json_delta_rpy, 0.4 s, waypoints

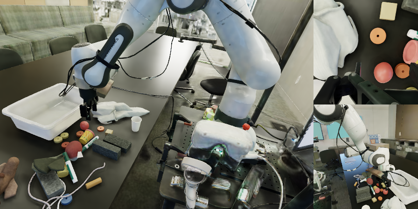R 615 49 94, -4 -4 -100, -19 98 -3, 74. Camera 181 675 644, 16 -84 -52, -95 -28 16

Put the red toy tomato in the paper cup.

{"arm": {"position": {"x": 24.0, "y": 12.9, "z": -14.0}, "rotation": {"roll": 2.4, "pitch": -5.6, "yaw": -3.1}}}
